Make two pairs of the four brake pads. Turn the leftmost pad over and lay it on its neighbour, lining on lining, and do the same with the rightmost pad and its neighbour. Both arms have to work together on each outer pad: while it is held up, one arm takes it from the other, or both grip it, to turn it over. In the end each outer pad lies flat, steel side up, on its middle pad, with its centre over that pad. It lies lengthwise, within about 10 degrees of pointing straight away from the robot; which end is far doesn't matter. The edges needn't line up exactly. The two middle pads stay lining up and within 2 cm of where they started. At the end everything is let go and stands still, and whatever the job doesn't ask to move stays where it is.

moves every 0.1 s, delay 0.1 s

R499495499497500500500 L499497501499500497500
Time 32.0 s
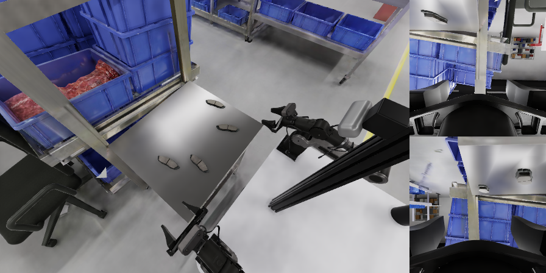C559 R576669380426536557438498422086 L475656269425512565435503424086

R498491499495500500500 L498494501499500495500
R494479498488501501500 L495486504497499489500
R490464499485502502500 L492474506497498485500
R483455500481502503500 L487464510497497483500
R478455500479502504500 L484463514497497482500
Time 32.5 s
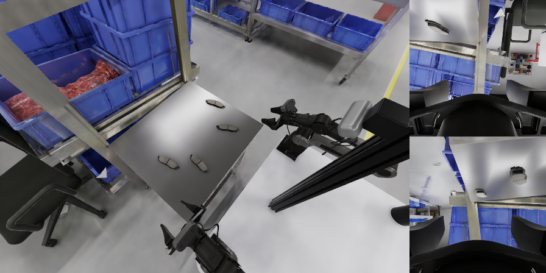C559 R575666379428544553437491423086 L474657270427525563436506424086

R473459498477501505500 L480467519497496480500
R470462496477500506500 L478470523496496480500
R467464494477499506500 L476475529495497480488
R466466494478499507500 L474478533494498481488
R466468493479499507500 L475484537493499483494
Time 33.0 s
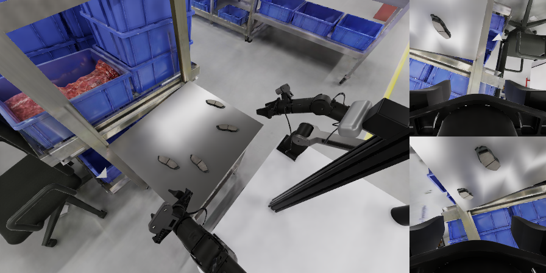C559 R563652378426557536437463432086 L466649278437555555445519418078

R467471491479498507500 L478488540493500484500
R474476491483498506500 L484490533495500488500
R475477490485497506500 L487493533494500490500
R474476490485497506500 L488497535493500490500
R474476489484497506500 L488497537493500490500
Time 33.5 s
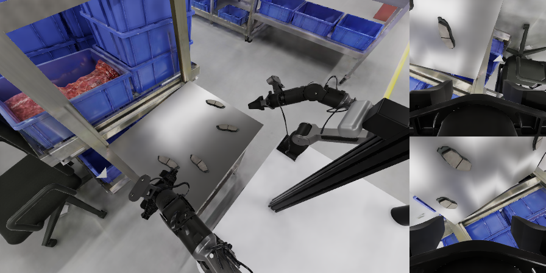C559 R552645375423560521440444443086 L458651292452574546450520416075

R473475488484497506500 L491500537493500492500
R473476487483497506500 L494502537492501493500
R472475486483497506500 L495504538492501493500
R481479487488497505500 L497497525495501496500
R482479487488497505500 L499498523495500497500
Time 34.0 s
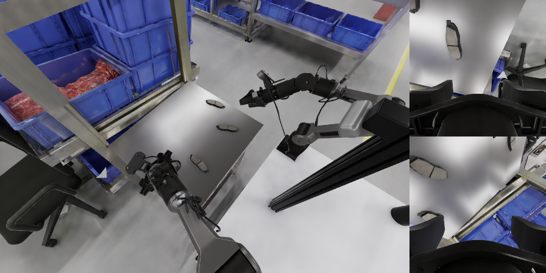C559 R542641373421561508443431456086 L454658308464586536452516414075

R480478486487497505500 L501500525494500497500
R476475485485496506500 L501504531492500496500
R477476485485496506500 L503507531491500496500
R481477485487496506500 L504506528492500497500
R485478485489496505500 L505502522493500498500
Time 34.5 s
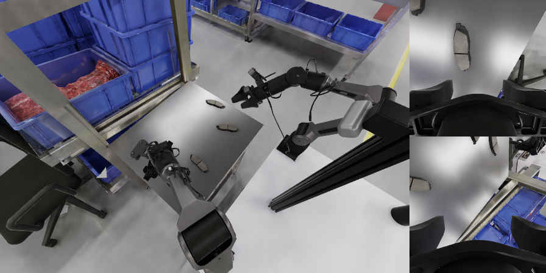C559 R534638371420559498444424467086 L453669320472593525453509412075

R490479486492496505500 L504493514496500499500
R493480486493496505500 L504489510497499500500
R494481487494496505500 L503487507497499501500
R495481487495496505500 L504486507
R496480487495496505500 L504484505498500501500
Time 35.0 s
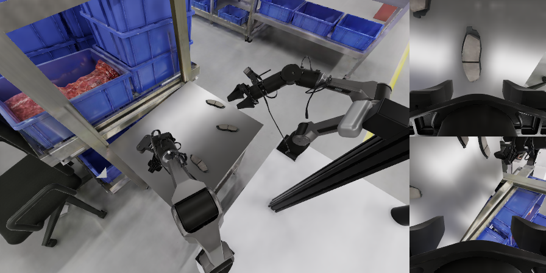C559 R530637371419558493445421474086 L454677328476596517453504412075

R497480487496496504500 L503481503498500502500
R498481487496496504500 L502478501
R499482488497496504500 L502477500
R500483488498496504500 L502477500499499502500
R501483488498496504500 L502478501
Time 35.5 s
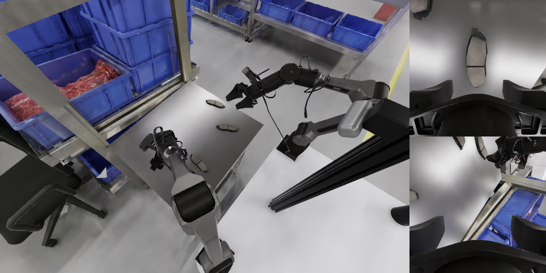C559 R528636370419558492446420475086 L455681330477596514452502412075

R501482488498496504500 L503478501499499502500
R501482489498496504500 L502476499
R501482488498496504500 L501473497
R501482488498496504500 L501471496
R501483488498496504500 L501471496
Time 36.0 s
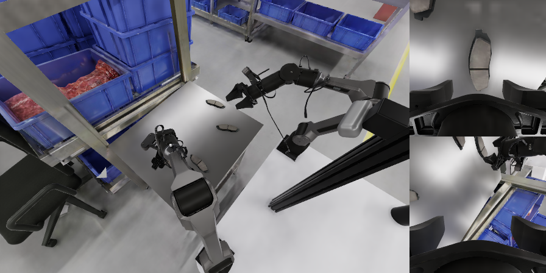C559 R528636370419558492446420476086 L456683332478597512453500412075

R501482488498496504500 L501471496
R501482489498496504500 L501471496
R501483489498496504500 L500471496
R501483488498496504500 L500471496
R501483488498496504500 L501474496
R501483488498496504500 L501476496
R501483488498496504500 L501476496
R501483488498496504500 L501476496
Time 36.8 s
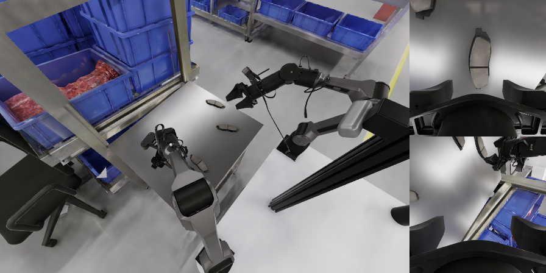C559 R528636370419558491446420476086 L456682332477597512453500412075

R501485490499497504500 L501476496
R501488493499498503500 L501476496
R500493497 L501477496
R500495498 L500481497
R500496498 L500489498
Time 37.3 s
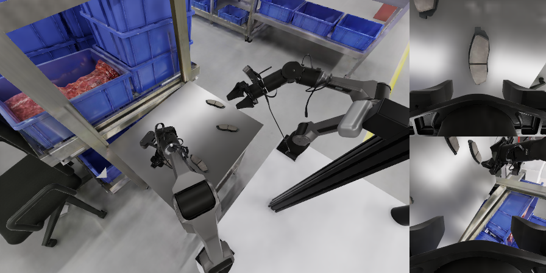C559 R528633368418556489448418476086 L456678331476596512453500412075

R500496498 L500494498
R500497498 L500495498
R500497498 L500495499
R500497498 L500495499
R501497498 L500496499
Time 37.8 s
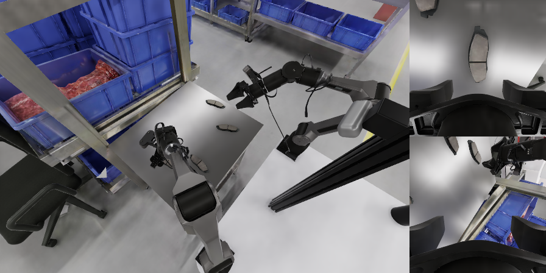C559 R528633368418555488448418476086 L456677331476596513453500412075

R501497499 L500496499
R500497499 L500496499
R500497498 L500496499
R500497498 L500496499
R500497499 L500497500
R501497499
R500497499
R500497498
R500497498
R500497498
R500497498
R500497499
R501497499
R501497499
R500497499
R500497498 L498508501
R500497499 L497516502
R500497499 L495526503
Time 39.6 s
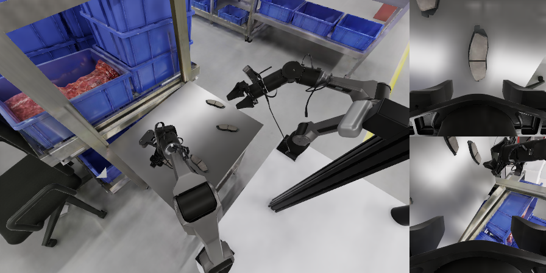C559 R528633368418555488448418476086 L456676331476596513453500412075

R500497499 L494533503
R500497499 L494534502
R500497499 L495529501500500499500
R500498499 L495524501
R501498499 L495520500
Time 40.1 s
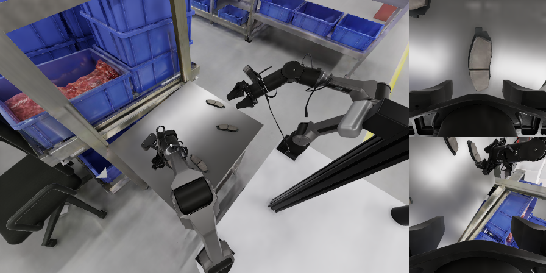C559 R528632368417555488449418476086 L455685332476596513452500412075

R501498499 L496517500
L497516500
L497514499
L497514499
L497514499
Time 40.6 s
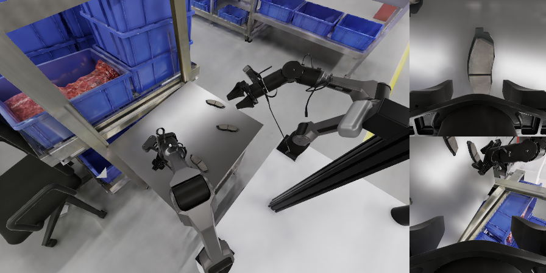C559 R528632367417555488449418476086 L454690333476596513452500412075

L497514499
L498511498500500499460
L498508498500500499460
L498507498500500500460
L499506498500500500460
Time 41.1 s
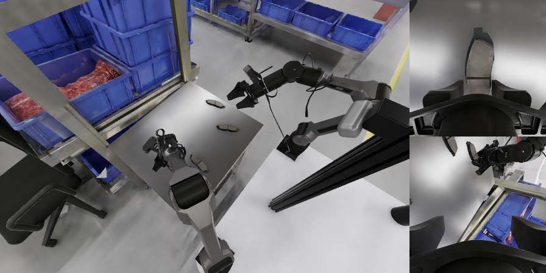C559 R528632367417555488449418476086 L453692333476596513452500412040

L499506498500500499464
L499507498500500499464
L499506498500500500464
L499506498
L499506498
L498506498
L499506498
L499506498
L499506498
L499506498
L499506498
L499506499
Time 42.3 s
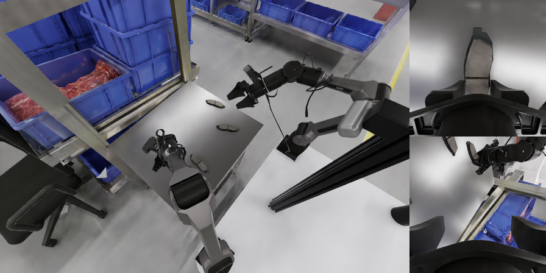C559 R528632367417555488449418476085 L453692333476596513453500412038

L500506499
L500506499
L500505499
L500505499
L500505499
R492498497497499500500 L500498499
R485496494494497500500 L501490499
R476495490488496500500 L503476497501499498490
R470497486484495499500 L505462496502497497490
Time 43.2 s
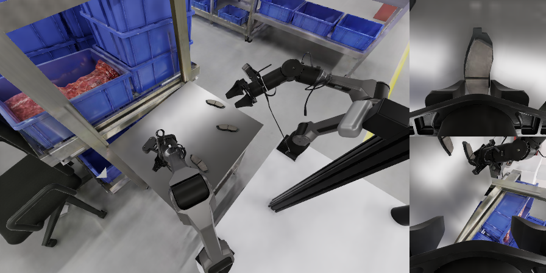C559 R527630367417554487450417476085 L453692333475596514452500412038

R470497486484495499500 L505454497503497496490
R467497483483494499500 L505452500508495494490
R464496480481493499500 L505456502513493491490
R470497481483494498500 L505465501512493490490
R469496479483494498500 L505469502513492489490
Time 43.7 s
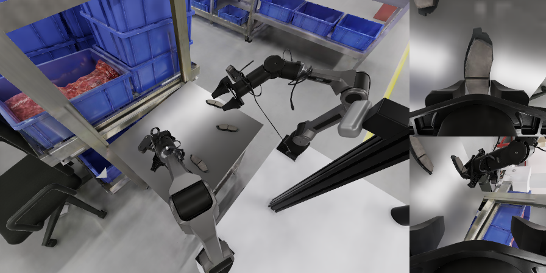C559 R512628363418549469451413492085 L455681330482597517459508409038

R468496476481493498500 L506471502514492488490
R472496477483493499500 L507474503513493490490
R472496475482493499500 L508473504514493489490
R470495472481492498500 L508471505516492488490
R476494474483492499500 L508472507515493490490
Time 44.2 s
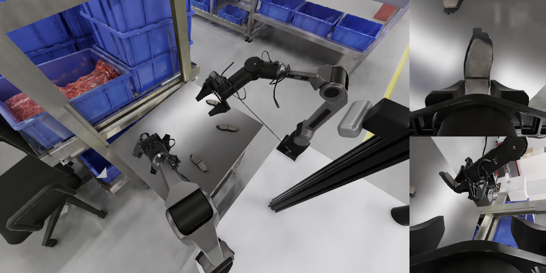C559 R498629357421543456449414508085 L456675329493596528472525407038

R476495472482491499500 L508470509516492490490
R474494469481490499500 L508468510518492489490
R479493471483491499500 L507470510516493490490
R481493469483491499500 L508467511518492489490
R481492468482491499500 L508465511520490487490
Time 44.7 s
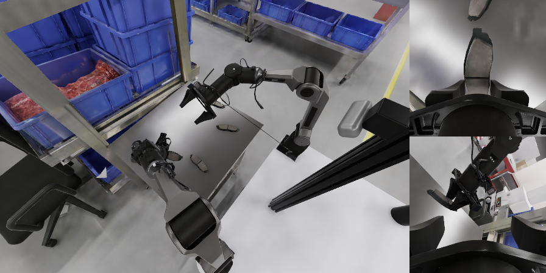C559 R484632350426535442445420522085 L458669329502591541486541410038

R484490469483491500500 L510461512523489485490
R490489472485491500500 L510458513524488484490
R500485478490492501500 L510457513524488483490
R506482482493494502500 L510456513524488483490
R510480484496494503500 L509456513524488483490
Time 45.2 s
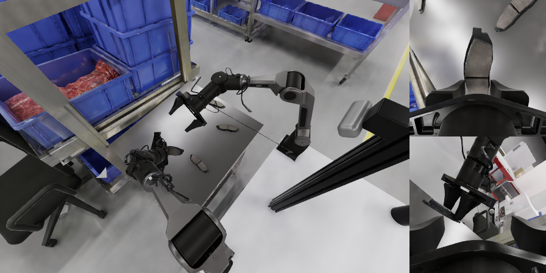C559 R476636344430528435441426532085 L461661329509580560509559420038

R511480485496494503500 L509456513525488482490
R511480486497495503500 L508455512525488482490
R511480486497495503500 L508455511524488482490
R511480486497494503500 L506461511520492486490
R511481486497495503500 L505463510519492487490
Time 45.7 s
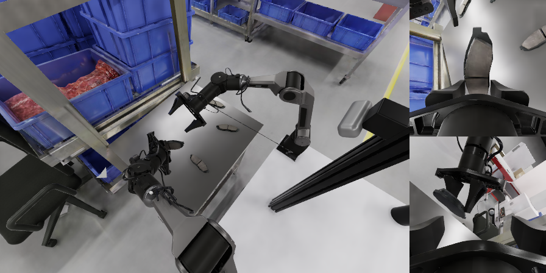C559 R475635344430528434441426532085 L463653330511564576531570436038

R512481486497495503500 L504464509519493487490
R512481486497495503500 L505463509519493486490
R512481486497495503500 L504466509516495489490
R512481486497495503500 L504467509515496490490
R512481486497494503500 L504467508516496490490
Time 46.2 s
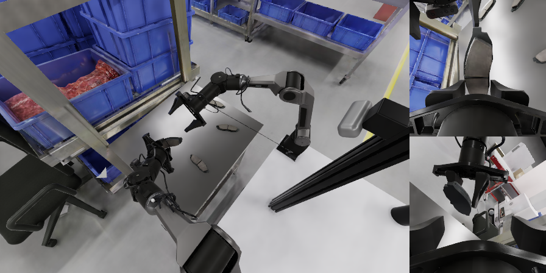C559 R475635344430527434441426532085 L462648330508553585546573450038

R512481486497494503500 L504466508517496489490
R511484487497495502500 L504467508516497490490
R509485489498496502500 L503467508515497491490
R509485490498496502500 L503467507514497491490
R509485490498496502500 L504469508513499493490
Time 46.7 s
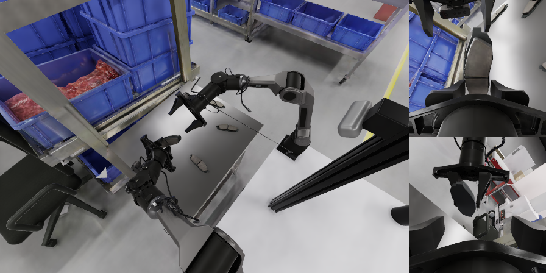C559 R476634343431526433441426532085 L462645329506546589554573458038

R509485490498497502500 L504471508512500494490
R509485490498497502500 L505472508512501494490
R509485490498497502500 L505473508511501494490
R509486491498497502500 L505473509511501495490
R508487491498497502500 L505472509511501495490
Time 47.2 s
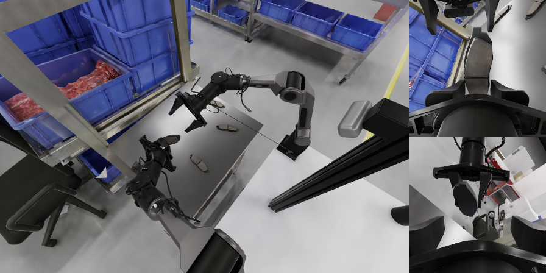C559 R476634343431526433441426532085 L462645329505545589556573461038

R507489492498497502500 L505473508511501495490
R506492493498497501500 L505473508511501495490
R506492494499497501500 L505473509511501495490
R506493494499497501500 L505472509511501495490
R506493494499497501500 L505472509511501495490
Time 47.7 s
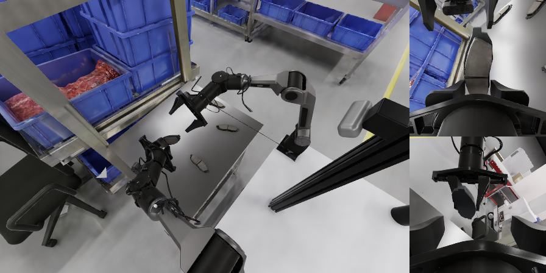C559 R477632342431525432442425532085 L462645329504545589556573461038

R506493494499497501500 L505472509511502495490
R506492494499497501500 L506473509511502495490
R506493494 L506473509511502495490
R505494496 L506473509511502495490
R504494496 L506472509511502494490
R504494497 L505472509511502494490
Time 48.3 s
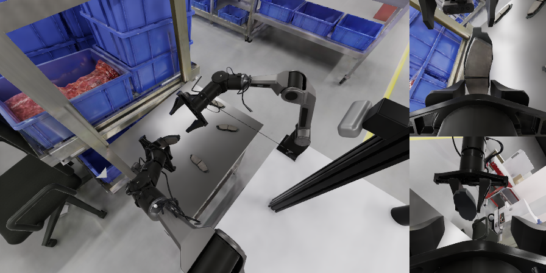C559 R477632342432525431441426532085 L462644329504544590556573461038

R503494497 L505474508510502495490
R503494497 L505476508510502495490
R503494497 L505476508510502495490
R503494497 L505477507509502496490
R503494497 L506478507509502496490
